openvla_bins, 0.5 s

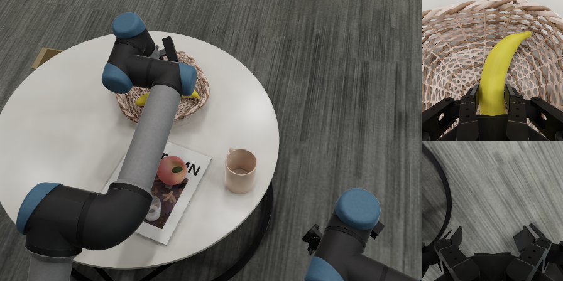R 261 276 1162, 1 55 84, 71 59 -39, 85. L -130 -145 1530, 27 48 83, 26 80 -55, 36. Camera 1208, 0 -57 -82

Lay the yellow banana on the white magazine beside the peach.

128 128 128 128 128 128 255 122 119 82 128 102 91 108
